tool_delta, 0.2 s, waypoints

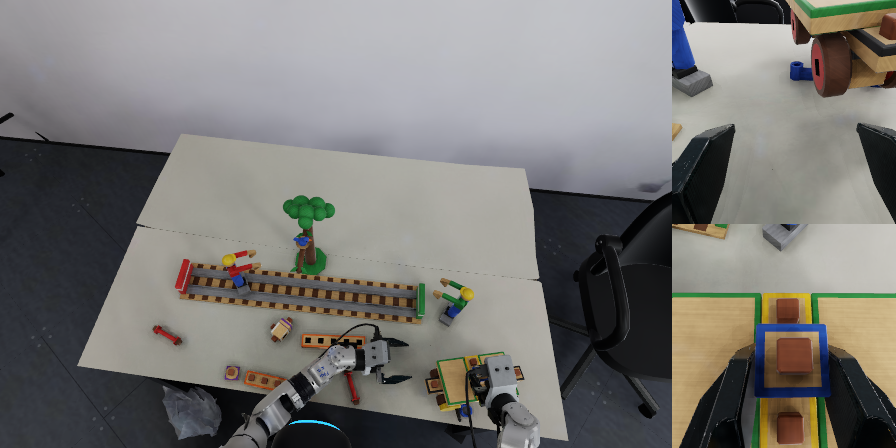R 328 956 163, -9 75 65, 99 1 13, 31. L 179 1024 206, 98 19 2, 2 0 -100, 70. Camera 1073, 1 87 49, 100 -1 0

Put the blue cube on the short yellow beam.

R510498493501502500469 L500500500500500500501
